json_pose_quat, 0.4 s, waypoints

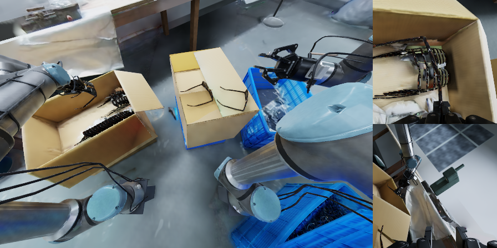R 479 -273 826, 29 96 2, 53 -18 83, 34. L 534 566 606, 38 -35 -86, 34 -81 48, 5. Camera 69 -3 1108, 45 1 -89, 1 -100 0
{"right": {"position": [0.479, -0.273, 0.826], "rotation": [0.105, -0.299, -0.633, -0.706], "gripper": 0.034}, "left": {"position": [0.534, 0.566, 0.606], "rotation": [0.223, 0.939, 0.216, 0.149], "gripper": 0.005}}

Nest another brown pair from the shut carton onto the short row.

{"left": {"position": [0.560, 0.572, 0.454], "rotation": [0.223, 0.941, 0.206, 0.148], "gripper": 0.000}}
